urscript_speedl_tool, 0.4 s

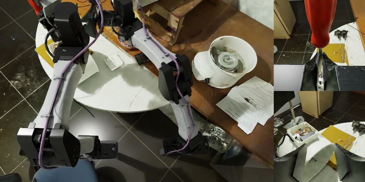R -219 506 498, -100 1 4, 4 2 100, 56. L -314 440 438, -79 5 61, 61 8 79, 5. Camera 798, 0 92 38, 100 0 0

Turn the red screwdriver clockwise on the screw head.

speedl(in_tool([0.001, 0.000, -0.001, 0.00, 0.00, 0.00]), a=5) # right
rq_move(93) # right
speedl(in_tool([-0.040, 0.001, -0.016, 0.39, -0.02, 0.02]), a=5) # left
rq_move(255) # left
